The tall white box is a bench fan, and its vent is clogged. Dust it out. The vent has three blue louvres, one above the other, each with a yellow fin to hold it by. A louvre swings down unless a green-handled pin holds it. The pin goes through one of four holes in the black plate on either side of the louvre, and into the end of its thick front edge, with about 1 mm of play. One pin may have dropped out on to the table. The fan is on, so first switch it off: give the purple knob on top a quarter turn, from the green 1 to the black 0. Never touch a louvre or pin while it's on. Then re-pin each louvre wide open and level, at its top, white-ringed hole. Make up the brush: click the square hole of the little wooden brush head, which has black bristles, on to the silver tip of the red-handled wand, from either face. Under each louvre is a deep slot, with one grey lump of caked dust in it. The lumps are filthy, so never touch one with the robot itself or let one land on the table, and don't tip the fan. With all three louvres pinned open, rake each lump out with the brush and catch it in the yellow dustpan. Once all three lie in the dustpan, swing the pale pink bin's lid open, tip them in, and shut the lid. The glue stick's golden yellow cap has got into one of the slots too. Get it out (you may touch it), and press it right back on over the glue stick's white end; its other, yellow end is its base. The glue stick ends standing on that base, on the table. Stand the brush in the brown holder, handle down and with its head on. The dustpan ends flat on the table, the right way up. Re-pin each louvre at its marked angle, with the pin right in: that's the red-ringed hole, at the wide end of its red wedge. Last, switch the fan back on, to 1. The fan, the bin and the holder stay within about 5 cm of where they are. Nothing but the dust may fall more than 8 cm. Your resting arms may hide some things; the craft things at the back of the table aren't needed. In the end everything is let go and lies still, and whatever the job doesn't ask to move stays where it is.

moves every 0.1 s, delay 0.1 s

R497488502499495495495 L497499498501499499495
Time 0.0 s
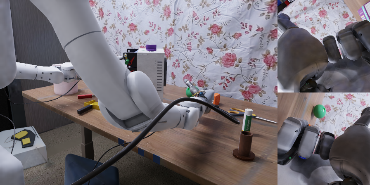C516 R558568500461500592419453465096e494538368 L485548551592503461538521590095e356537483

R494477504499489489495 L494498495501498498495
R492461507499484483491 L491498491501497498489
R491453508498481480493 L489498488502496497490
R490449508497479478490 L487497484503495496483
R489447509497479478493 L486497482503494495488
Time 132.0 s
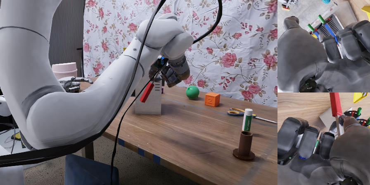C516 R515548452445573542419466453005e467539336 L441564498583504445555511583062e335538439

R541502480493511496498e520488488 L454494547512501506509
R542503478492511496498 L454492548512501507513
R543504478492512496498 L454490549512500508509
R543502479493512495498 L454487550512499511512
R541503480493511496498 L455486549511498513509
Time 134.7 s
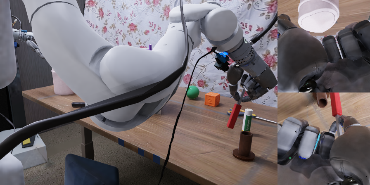C516 R574555419485594530404479520005e493523332 L382546574547587487543490590092e314505478

L500498501
L500498501
hold
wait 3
R502500498501500498498 L500514504
R503500497501500495498 L500528508
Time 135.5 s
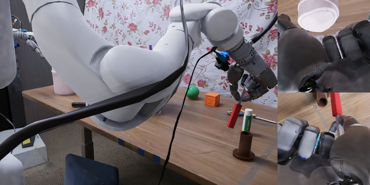C516 R575554419486594530404480520005e492524332 L382546575548587488543489590092e314505478

R503501494503501492498 L501538509
R503502493504500490498 L502536509
R503503491504500490498 L502527506
R503503491504501490498 L501520503
R502503492503501491498 L502516501
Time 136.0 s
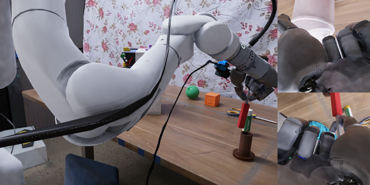C516 R579553417503593535402496520005e481529330 L382561578548587487543489590092e320509484

R501503493503500493498 L503517498
R500504495502500495498 L505516495
R500506495502501497498 L505515492
R499508497 L507512490
R498510498 L507511489
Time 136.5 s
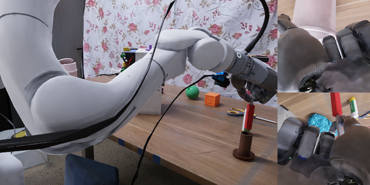C516 R580554415514591539402506521005e472532328 L383567577548587488543489590092e322512484

R498507500 L504507492
R497505501 L501503496
R497504501
R497503501
R497503501
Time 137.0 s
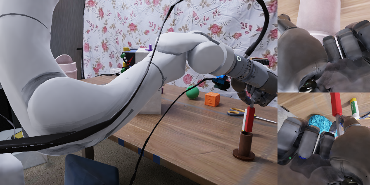C516 R580555414514591539403506522005e471533329 L385569575548587487543489590092e321513482

R497503501
R497503500
R497503500
R498502501
R498501501
R498501501
R499501501
R499501501
R498501501
R498501501
R499501501
R499501501
R498501501
R498501501
R499501501
R499501501
R498501501
R498501501
R499501501
R499501501
R498504502
R497506503
R497509503
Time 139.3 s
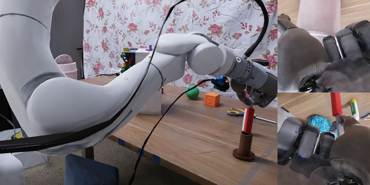C516 R580556414514591539403506522005e471533329 L385570574548587487543489590092e321513482

R499509502
R499508500
R499508500
R498509501
R498509500
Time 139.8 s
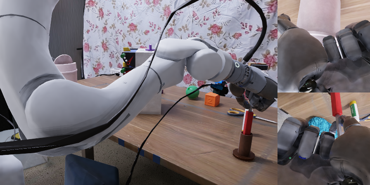C516 R580559415514591540403506522005e470534329 L385570574548587487543489590092e321513482

R498509500
R498509500
R497509500
R498509500
R498510501
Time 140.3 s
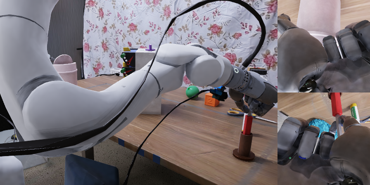C516 R580562415514591539403506522005e468534329 L385570574548587487543489590092e321513482

R498509501
R498509501
R498509500
R497508501
R497509501
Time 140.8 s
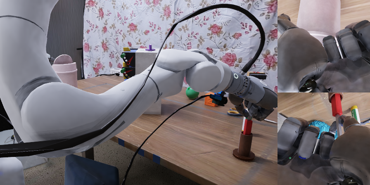C516 R580565415514591539403506522005e468535330 L385570574548587487543489590092e321513482

R498509501
R498509500
R498509500
R498510500
R497509501
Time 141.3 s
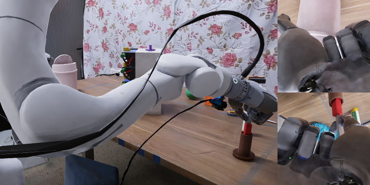C516 R580568415515591539403506522005e467535330 L385570574548587487543489590092e321513482

R497509501
R498509501
R498509500
R498508500
R498509501
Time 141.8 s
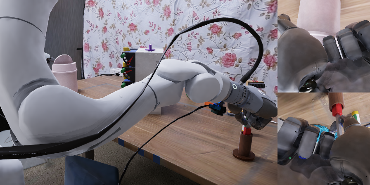C516 R580571415514591539403506522005e466535331 L385570574548587487543489590092e321513482

R497507501
R497505501
R498502501
R498502501
R498502501
R498502501
R498502500
R498502500
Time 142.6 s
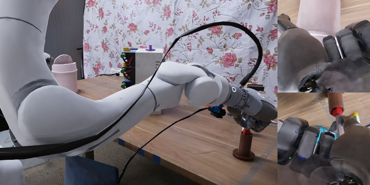C516 R580573415514591539403506521005e466536331 L385570574548587487543489590092e321513482

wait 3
R499501500500499500530
R500500500500499500530
R501500499499500500518
R502499498
hold
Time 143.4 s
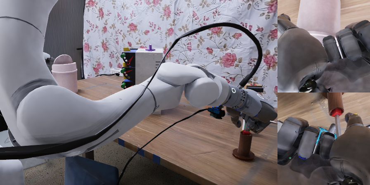C516 R579574415514591539402505521030e465535330 L385570574548587487543489590092e321513482

hold
hold
R498497490 L497490504
R496494478 L494479508
R488493464502504502500 L491457510
R481494457505507504500 L490444508
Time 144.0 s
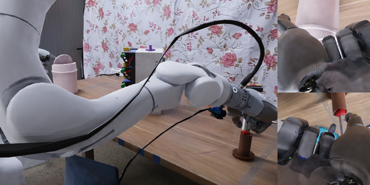C516 R578572410513591540402505521030e462535328 L384564576548587487543490590092e320511480

R467499477509512506507 L478457489508496503485
R459503498511517507507 L465477470514492506485
R455504527512516506508 L480500448513491510481
R458505541510515503505 L507506442512492512489
R471504554508514499506 L533511441509494513486
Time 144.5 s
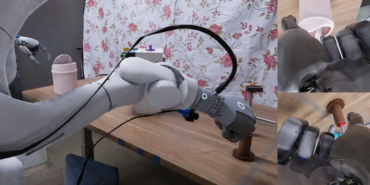C516 R562573405518586548411493545038e444537334 L375553565538592506535480591068e308509458

R480505561507514497505 L542515445506493512490
R499505562504513496505 L551520450502493511487
R513506560502511496500 L555524453499492511492
R530503553501511495500 L559525458498492510493
R521501533501507497500e517506544 L544513472498496504500e513517500
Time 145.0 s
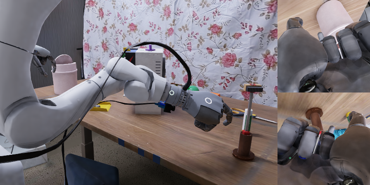C516 R561576429536581546425496566045e443546362 L392564543510598518525481595045e311516434

R526500527501508497500 L546514473497496504500
R537504525501512496500 L547523474497492510500
R546505531502514496500 L567527462494493508500
R545503524502515497500 L569526462494493508500
R542502519502514497500 L566525466494493508500
